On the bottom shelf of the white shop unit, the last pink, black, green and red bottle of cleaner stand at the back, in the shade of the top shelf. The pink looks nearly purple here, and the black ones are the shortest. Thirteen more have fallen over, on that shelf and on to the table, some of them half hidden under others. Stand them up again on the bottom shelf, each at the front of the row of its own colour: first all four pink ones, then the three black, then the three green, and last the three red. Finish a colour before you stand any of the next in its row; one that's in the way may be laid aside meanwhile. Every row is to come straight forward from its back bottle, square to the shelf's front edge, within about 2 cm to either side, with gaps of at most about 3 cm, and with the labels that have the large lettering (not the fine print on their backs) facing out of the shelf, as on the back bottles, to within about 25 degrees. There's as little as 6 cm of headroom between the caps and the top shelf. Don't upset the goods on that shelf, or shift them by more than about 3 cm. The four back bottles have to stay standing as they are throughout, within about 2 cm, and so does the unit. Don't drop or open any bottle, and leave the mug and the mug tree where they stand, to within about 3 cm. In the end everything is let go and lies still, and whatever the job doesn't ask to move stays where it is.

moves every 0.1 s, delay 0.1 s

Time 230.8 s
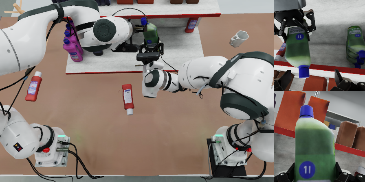C569 R520697409507483598595471488078e584617298 L498668397524572565403520513088e389597287

R491495507504501499490 L541512503489500493500
R494493506503501499490 L535509505491501495500
R495494506503501499490 L530509510494501497500
R495497505 L525509513496502498500
R496500504 L523509515498502498500
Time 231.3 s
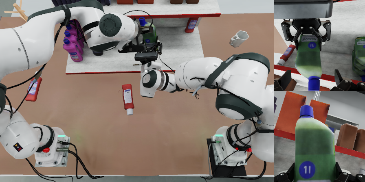C569 R519696410508481598595472487078e582620298 L504672396527577558404526510088e393598289

R497502502 L522508514498502498500
R498502500 L522507515498502498500
L522506515498502497500
L522506516499502497500
R501498499 L521505516499502497500
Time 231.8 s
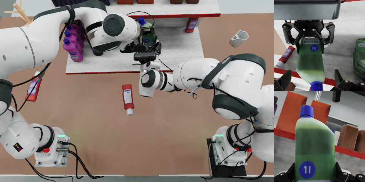C569 R518696411508479598595471486078e580621299 L506675398526577557404526509088e395599292

R502498500 L519503515499502497500
R502498500 L518501514499501497500
R502499500 L517499513499501497500
L516498513499501497500
L515498512499501497500
